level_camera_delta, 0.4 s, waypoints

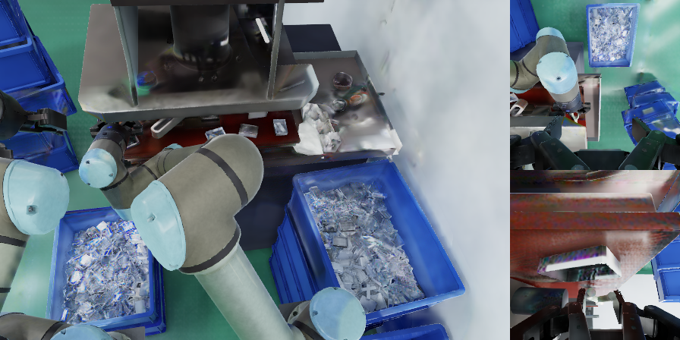R -322 824 695, -12 47 87, -99 1 -14, 37. L -369 555 429, -5 88 47, -99 2 -14, 88. Camera 995, 7 83 55, 100 -8 0

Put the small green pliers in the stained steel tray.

R564454358501499501463
